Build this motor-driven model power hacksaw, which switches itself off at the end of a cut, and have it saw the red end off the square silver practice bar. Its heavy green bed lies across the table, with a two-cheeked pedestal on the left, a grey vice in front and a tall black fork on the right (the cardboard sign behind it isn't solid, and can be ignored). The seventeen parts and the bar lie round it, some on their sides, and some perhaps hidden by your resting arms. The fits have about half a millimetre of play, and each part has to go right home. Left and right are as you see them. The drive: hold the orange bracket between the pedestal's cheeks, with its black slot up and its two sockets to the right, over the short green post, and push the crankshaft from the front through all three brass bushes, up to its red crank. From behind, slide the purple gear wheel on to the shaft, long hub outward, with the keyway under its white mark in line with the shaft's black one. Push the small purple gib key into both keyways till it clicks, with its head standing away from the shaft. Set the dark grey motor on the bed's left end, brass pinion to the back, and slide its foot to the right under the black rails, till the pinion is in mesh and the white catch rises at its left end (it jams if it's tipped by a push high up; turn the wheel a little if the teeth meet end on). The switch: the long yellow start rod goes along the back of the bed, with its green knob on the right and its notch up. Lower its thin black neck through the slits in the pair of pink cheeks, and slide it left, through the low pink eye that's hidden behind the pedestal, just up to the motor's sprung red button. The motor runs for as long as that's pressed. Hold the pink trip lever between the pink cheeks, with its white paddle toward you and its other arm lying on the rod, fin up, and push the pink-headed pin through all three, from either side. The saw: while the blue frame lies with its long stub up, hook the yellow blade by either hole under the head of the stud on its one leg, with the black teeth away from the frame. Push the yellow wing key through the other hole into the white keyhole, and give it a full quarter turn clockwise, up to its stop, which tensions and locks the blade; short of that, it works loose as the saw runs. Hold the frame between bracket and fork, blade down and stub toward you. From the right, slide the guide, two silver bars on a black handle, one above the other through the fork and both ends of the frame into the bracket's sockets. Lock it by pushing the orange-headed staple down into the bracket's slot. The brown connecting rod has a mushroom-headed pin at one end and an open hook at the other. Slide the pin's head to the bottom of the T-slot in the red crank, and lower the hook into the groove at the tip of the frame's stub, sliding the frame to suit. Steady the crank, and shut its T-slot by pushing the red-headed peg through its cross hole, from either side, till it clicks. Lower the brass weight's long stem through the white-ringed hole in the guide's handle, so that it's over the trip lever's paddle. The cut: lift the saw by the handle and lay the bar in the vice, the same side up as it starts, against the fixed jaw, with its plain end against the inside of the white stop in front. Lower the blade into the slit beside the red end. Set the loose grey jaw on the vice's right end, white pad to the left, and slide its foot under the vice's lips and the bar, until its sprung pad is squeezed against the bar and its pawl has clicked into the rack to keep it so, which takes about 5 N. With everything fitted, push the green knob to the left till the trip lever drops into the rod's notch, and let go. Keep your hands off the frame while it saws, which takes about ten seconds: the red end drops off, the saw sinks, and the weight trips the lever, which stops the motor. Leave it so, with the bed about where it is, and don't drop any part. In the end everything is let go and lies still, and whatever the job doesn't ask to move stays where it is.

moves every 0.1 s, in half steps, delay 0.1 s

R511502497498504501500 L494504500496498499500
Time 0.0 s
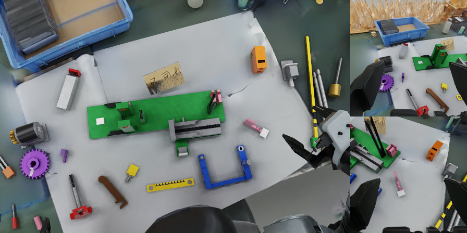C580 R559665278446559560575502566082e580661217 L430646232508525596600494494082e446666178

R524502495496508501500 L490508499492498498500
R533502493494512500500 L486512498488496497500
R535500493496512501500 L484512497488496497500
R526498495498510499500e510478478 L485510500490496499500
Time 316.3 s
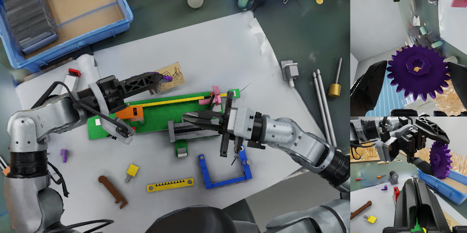C580 R498646276402497517517495598000e583649242 L486644294585531544460591513076e439637235

R483538487490508493500 L489522509496496515490
R481534486491506493500 L489520509496496515490
R479534486493506494500 L489520509496496515490
R481534486493506494500 L489520509496498515490
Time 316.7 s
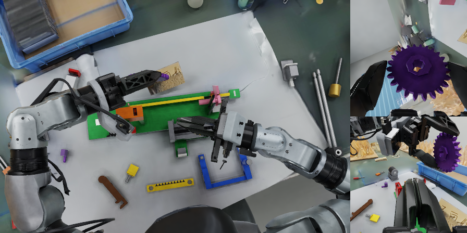C580 R495651275403501523523500597000e582652241 L484648296581538545453588510076e440636237

R480536484493506494500 L490520507496498515490
R480534484493506494500 L487520509496496515490
R480534482492504491500 L487520509497496516490
R480532482494504492500 L488520507497498516490
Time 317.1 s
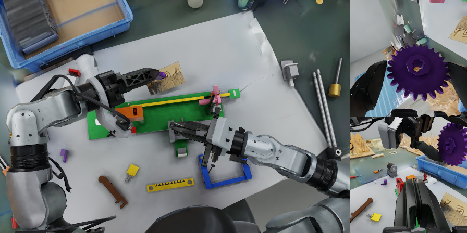C580 R492656273404505527527503596000e580655242 L483650297577545545447585507076e441635238

R479532479494504492500 L486520506496498515490
R479532479496504493500 L486520506496496515490
R479532479496504493500 L486520506496496515490
R477530479496504493500 L485518508497496518490
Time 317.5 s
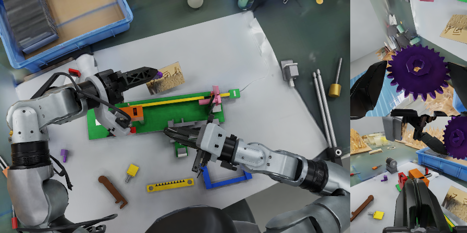C580 R489662271405510531532506595000e577659242 L481654298573552545441580504076e442634239

R478530477496504493500 L483518508497496518490
R478530477498504493500 L484520506495498517490
R485522481 L489516503497498512490
R485518481499500496500 L486514504497498512490
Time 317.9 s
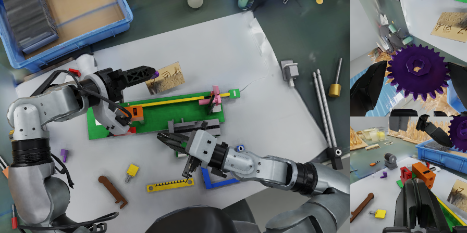C580 R486665269407513534535507593000e574663243 L479656299568557545435576501076e443633240

R481518480499500496500 L484516504499498512490
R475522478499502496500 L480520505496496515490
R473524478500504494500 L482520503497496516490
R475526478500504492500 L482520505497498518490
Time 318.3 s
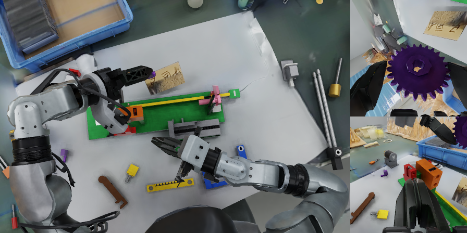C580 R483668267408515536537507592000e571666243 L477658300565561545432573499076e444632241

R476526476500502492500 L482520505497498518490e507484504
R478528477500502494500 L478520504495496517490
R483518480 L482516503497496512490
R482516484503502497500e481508507 L482516503497496510490
